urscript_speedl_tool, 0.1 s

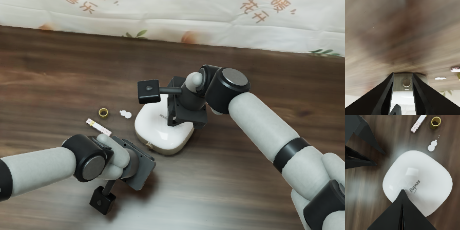R 0 1045 467, -39 91 -16, -8 14 99, 0. L -67 1083 394, 26 90 35, -81 1 58, 30. Camera 1118, 0 91 42, 100 0 0

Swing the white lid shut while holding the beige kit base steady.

speedl(in_tool([0.006, -0.050, -0.120, -0.03, 0.01, -0.03]), a=5) # right
rq_move(255) # right
speedl(in_tool([0.011, 0.000, -0.110, 0.00, 0.00, 0.00]), a=5) # left
rq_move(167) # left
